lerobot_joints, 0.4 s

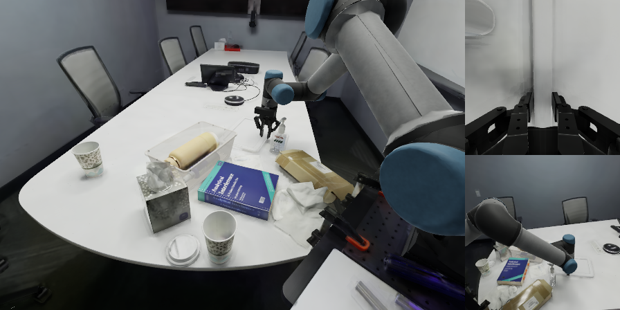R joints -216 -26 71 -135 -90 -146, 696 -334 28, 0 0 -100, 94 34 0, 25. Camera 143 480 548, 57 -60 -56, -70 -71 4
{"j1.pos": -215.6, "j2.pos": -25.8, "j3.pos": 71.1, "j4.pos": -135.4, "j5.pos": -90.0, "j6.pos": -145.7, "grip.pos": 29}

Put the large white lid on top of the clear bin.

{"j1.pos": -215.7, "j2.pos": -26.2, "j3.pos": 71.7, "j4.pos": -135.5, "j5.pos": -90.0, "j6.pos": -145.8, "grip.pos": 0}
